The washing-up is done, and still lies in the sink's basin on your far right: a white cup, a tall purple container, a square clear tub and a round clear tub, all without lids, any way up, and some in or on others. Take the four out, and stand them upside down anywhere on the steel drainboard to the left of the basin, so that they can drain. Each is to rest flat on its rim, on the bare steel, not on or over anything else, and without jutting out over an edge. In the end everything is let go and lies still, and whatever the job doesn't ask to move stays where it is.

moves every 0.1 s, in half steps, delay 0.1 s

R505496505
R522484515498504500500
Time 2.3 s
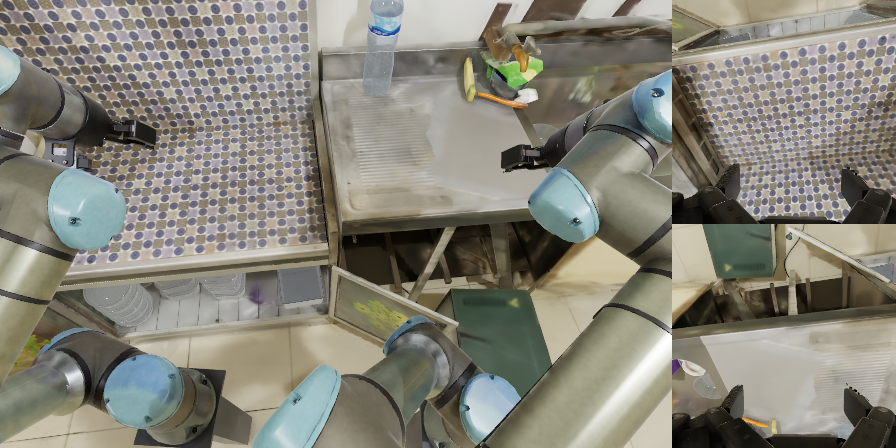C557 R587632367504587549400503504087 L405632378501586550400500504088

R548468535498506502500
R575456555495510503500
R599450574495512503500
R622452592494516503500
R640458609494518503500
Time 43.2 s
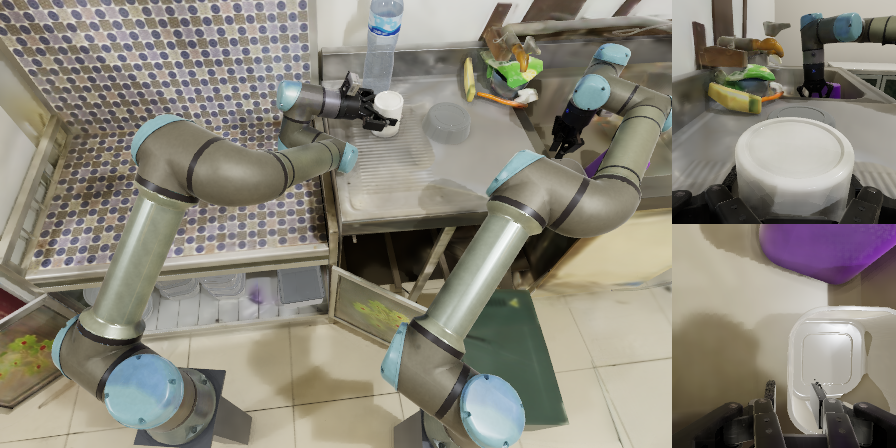C557 R673721460501599487505487401034 L542687465593532519520500402081

hold
hold
hold
L500500500500500500514
L500500500500500500507
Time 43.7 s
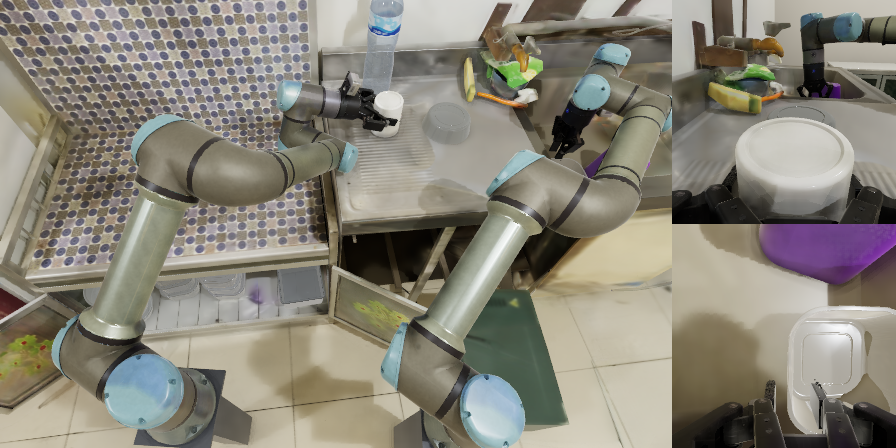C557 R673721460501599487505487401034 L542688465593532519520499402081

L500500500500500500507
hold
L480472495
L461442492
L443416488
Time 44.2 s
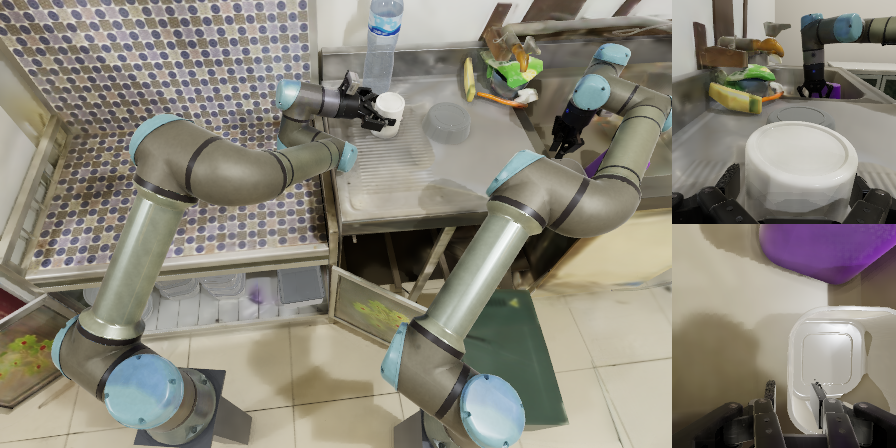C557 R673721460501599487505487401034 L540685465593532519520499402088

L441412488
L463442491
L484474496
hold
hold
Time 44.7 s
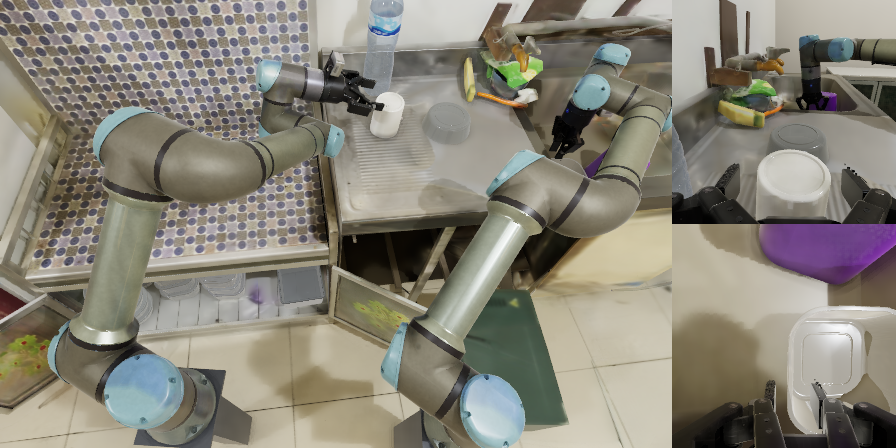C557 R673721460501599487505487401034 L532672463593532519520499402088

L531486478498498500500
L604452424490494501500
L680406352482488499500
L708376297478486497500
L631416359486490496500
L597428372487490494500
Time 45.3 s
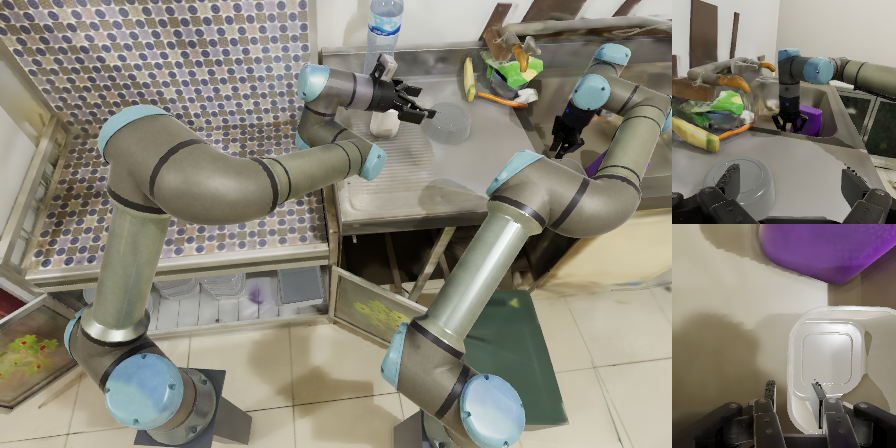C557 R673721460501599487505487401034 L564654433592533522527488405088

L561450408489492494500
L552456418491494495500
L510488483
hold
hold
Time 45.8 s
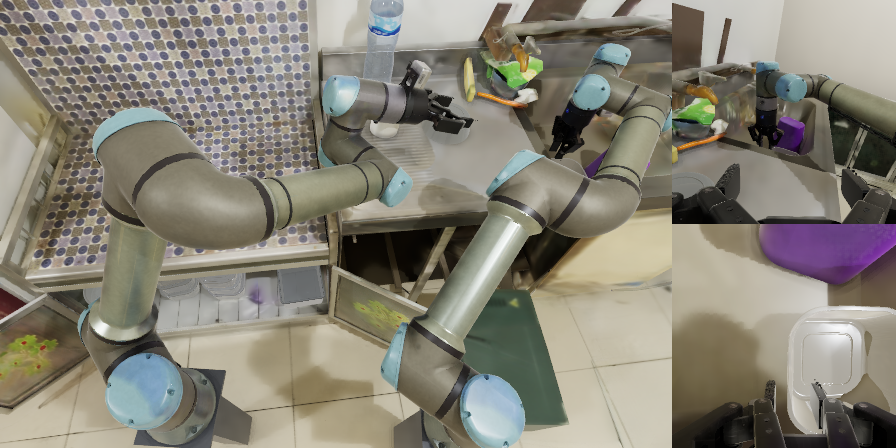C557 R673721460501599487505487401034 L572648421592532524531482406088

hold
L500500500463488491500
L500500500428474482500
L500500500401466474500
L500498500401466474500
L500498498401466474500
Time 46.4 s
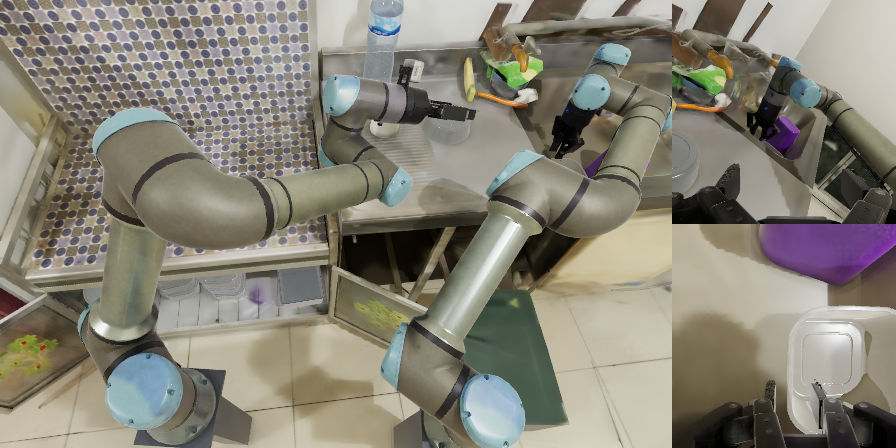C557 R673721460501599487505487401034 L572648421592532524539441429088

L500500502400466476500
L500500502437478485500
L500498500475490492500
hold
hold
